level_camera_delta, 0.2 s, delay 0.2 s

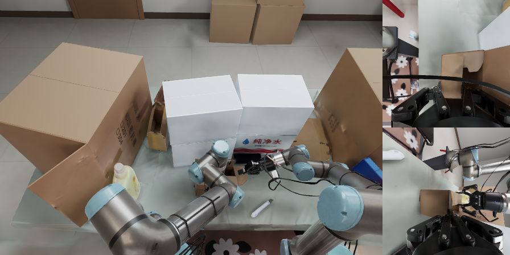R 253 1082 543, -89 44 -11, -44 -90 -6, 2. L 120 1102 503, -1 100 0, 2 0 100, 54. Camera 1239, 0 80 61, 100 0 0

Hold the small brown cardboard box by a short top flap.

R500500500500500500498 L500500500500500500517
